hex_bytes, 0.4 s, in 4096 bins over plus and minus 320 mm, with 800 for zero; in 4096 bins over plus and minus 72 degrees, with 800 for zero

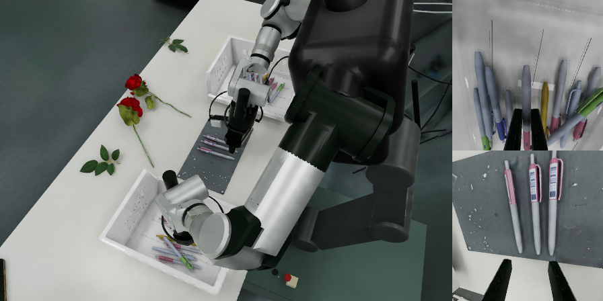R 38 953 650, -13 98 -17, 44 21 88, 46. L -111 972 343, 0 100 -1, -24 0 -97, 10. Camera 1007, 0 84 55, 100 0 0

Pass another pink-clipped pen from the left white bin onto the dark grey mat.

8E96B85B3B187EE83C766800800800800800800FFF
